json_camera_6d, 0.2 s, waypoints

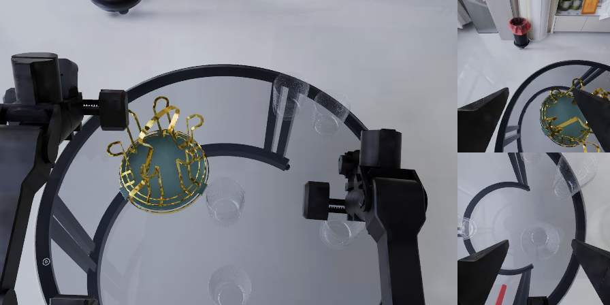R 218 95 851, 3 13 99, 100 7 -4, 86. L -252 -92 814, 1 -37 93, 100 2 0, 86. Camera 952, 0 -47 -88
{"right": {"position": [0.218, 0.095, 0.851], "rotation": [0.078, -0.988, 0.132, 0.997, 0.073, -0.040], "gripper": 0.086}, "left": {"position": [-0.252, -0.092, 0.814], "rotation": [0.020, -0.931, -0.366, 1.000, 0.020, 0.003], "gripper": 0.086}}

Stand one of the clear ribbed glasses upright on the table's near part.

{"right": {"position": [0.218, 0.113, 0.852], "rotation": [0.089, -0.980, 0.177, 0.996, 0.083, -0.038], "gripper": 0.086}, "left": {"position": [-0.252, -0.093, 0.814], "rotation": [0.020, -0.930, -0.366, 1.000, 0.020, 0.002], "gripper": 0.086}}
